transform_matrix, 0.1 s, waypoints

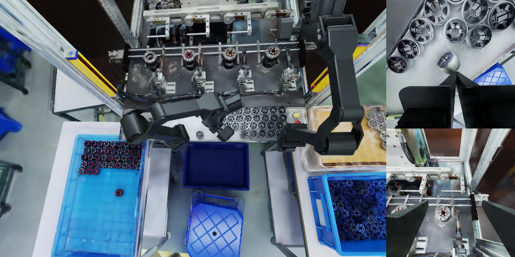R 349 -219 416, 76 2 -64, 2 -100 -1, 86. L 66 81 172, -1 3 -100, -71 -70 -1, 0. Camera -187 64 1022, 28 11 -95, 3 -99 -11
right matrix: 0.644 0.017 0.765 0.349 0.007 -1.000 0.017 -0.219 0.765 -0.005 -0.644 0.416; gripper: 0.086
left matrix: 0.704 -0.710 -0.009 0.066 -0.710 -0.704 0.026 0.081 -0.025 -0.012 -1.000 0.172; gripper: 0.000

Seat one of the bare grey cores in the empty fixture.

right matrix: 0.643 0.017 0.766 0.349 0.008 -1.000 0.016 -0.219 0.766 -0.004 -0.643 0.417
left matrix: 0.701 -0.713 -0.021 0.051 -0.712 -0.702 0.035 0.084 -0.039 -0.010 -0.999 0.167
